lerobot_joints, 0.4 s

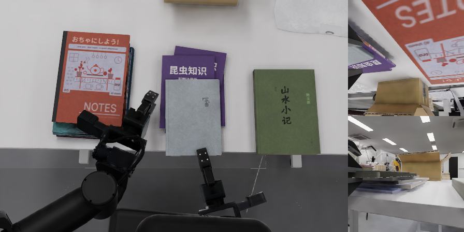R joints 12 -11 52 -69 -110 -28 46, 290 -31 33, 94 33 0, 0 0 -100, 7. L joints 1 36 -50 -106 118 -32 13, 412 116 83, 82 -29 -50, 47 -16 87, 33. Camera 138 31 1152, 22 2 -98, 9 -100 0
{"right_j1.pos": 11.6, "right_j2.pos": -11.4, "right_j3.pos": 51.8, "right_j4.pos": -69.0, "right_j5.pos": -110.3, "right_j6.pos": -28.4, "right_j7.pos": 46.1, "right_grip.pos": 7, "left_j1.pos": 0.6, "left_j2.pos": 36.1, "left_j3.pos": -50.5, "left_j4.pos": -105.5, "left_j5.pos": 118.2, "left_j6.pos": -32.2, "left_j7.pos": 12.5, "left_grip.pos": 31}

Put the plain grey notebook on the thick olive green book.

{"right_j1.pos": 15.0, "right_j2.pos": -21.1, "right_j3.pos": 49.0, "right_j4.pos": -78.8, "right_j5.pos": -112.5, "right_j6.pos": -25.9, "right_j7.pos": 44.8, "right_grip.pos": 0, "left_j1.pos": 0.6, "left_j2.pos": 36.1, "left_j3.pos": -50.5, "left_j4.pos": -105.5, "left_j5.pos": 118.2, "left_j6.pos": -32.2, "left_j7.pos": 12.5, "left_grip.pos": 31}
